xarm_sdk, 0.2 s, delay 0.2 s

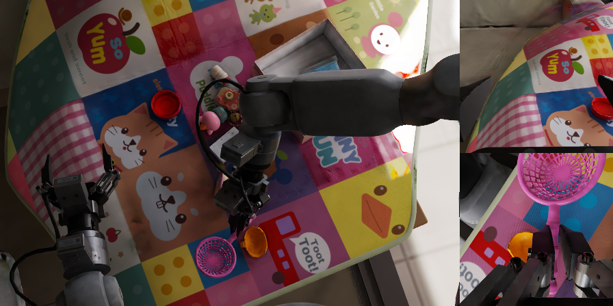R 312 -22 70, -53 40 -75, 80 54 -27, 11. L 538 199 223, 95 -18 -24, -18 -98 1, 98. Camera 131 66 1280, 27 -11 -96, -38 -93 0
right.set_servo_cartesian([312.1, -21.6, 69.8, -160.4, -37.3, 112.0])
right.set_gripper_position(92)
left.set_servo_cartesian([538.0, 198.8, 223.2, 177.4, -75.9, -7.9])
left.set_gripper_position(850)

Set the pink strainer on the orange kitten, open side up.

right.set_servo_cartesian([314.9, -18.4, 80.4, -158.9, -38.4, 108.5])
right.set_gripper_position(0)
